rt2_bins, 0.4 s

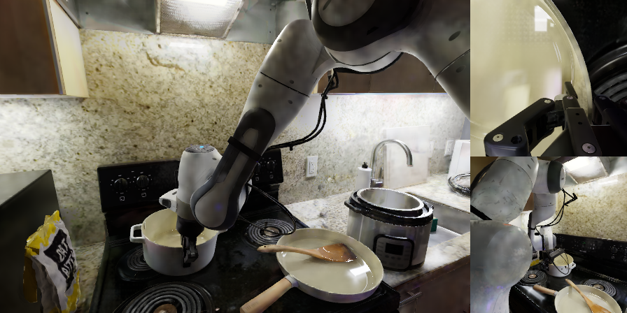R 565 300 49, 19 11 -98, -98 11 -18, 14. Camera -10 425 490, 87 -44 -23, -45 -89 -2

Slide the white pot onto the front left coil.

0 128 128 128 129 128 128 255
